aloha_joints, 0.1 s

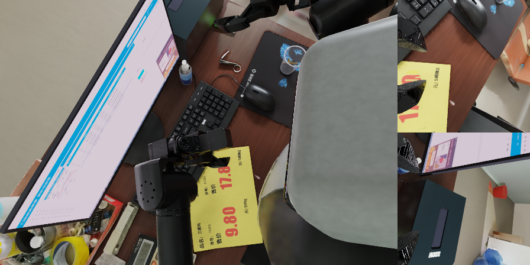R joints 18 -6 -27 -154 18 70 59, 380 -331 252, 79 22 -57, 26 -96 0, 92. L joints -21 26 -56 -105 -25 7 -88, 183 -48 64, -49 -39 -78, -61 79 -1, 48. Camera 201 90 889, 9 -17 -98, -88 -48 0
[-0.360, 0.456, -0.984, -1.841, -0.435, 0.115, -1.538, 0.52, 0.318, -0.109, -0.474, -2.690, 0.323, 1.229, 1.037, 1.00]

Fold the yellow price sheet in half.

[-0.432, 0.450, -1.054, -1.793, -0.398, 0.086, -1.529, 0.50, 0.318, -0.109, -0.474, -2.690, 0.323, 1.229, 1.037, 1.00]
